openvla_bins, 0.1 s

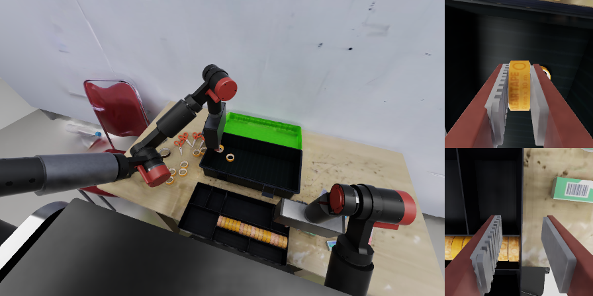R 215 235 547, 6 51 86, 95 23 -20, 29. L -19 -6 701, 3 64 77, 20 -76 62, 13. Base. Head 18 52. Camera 660, -1 -62 -78

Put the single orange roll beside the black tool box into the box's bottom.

128 128 128 128 128 128 104 143 132 134 129 131 131 0 128 128 128 128 128
